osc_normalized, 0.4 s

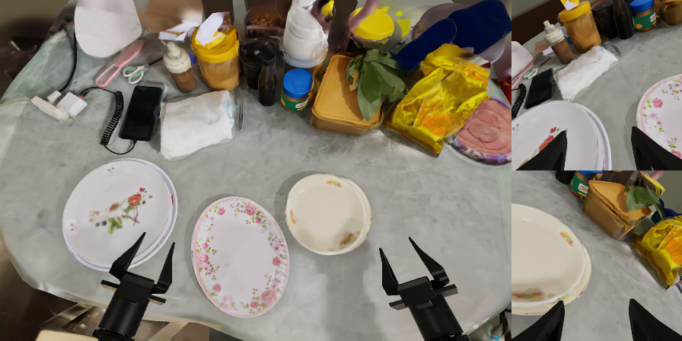R 409 -187 113, 92 20 -34, 35 -81 48, 52. L 406 261 128, 94 -21 -26, -29 -90 -32, 52. Camera 376 74 640, 33 2 -94, 2 -100 -1

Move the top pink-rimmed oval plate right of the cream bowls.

[-0.096, 0.136, -0.023, -0.398, -0.032, 0.353, 0.34, -0.088, -0.002, -0.024, 0.274, -0.100, -0.323, 0.34]
